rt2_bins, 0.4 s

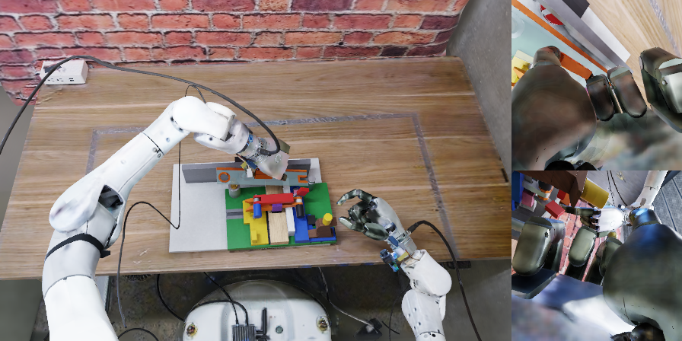R 391 -203 193, -1 87 49, -100 -1 0, 29, tips 41 -141 240, 43 -179 240, 32 -140 150, 53 -143 142, 67 -149 120. L 537 -23 135, 26 18 -95, 2 -98 -18, 47, tips -10 139 240, -10 199 239, 4 149 142, 22 154 132, 41 162 118. Camera 0 22 1123, 48 -2 -88, -5 -100 0

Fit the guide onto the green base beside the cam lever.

0 128 128 128 128 128 128 173 128 128 128 128 128 128 128 128 128 128 128 128 128 128 128 129 128 124 128 128 128 255 128 128 128 128 128 128 128 128 128 128 128 128 128 128 128
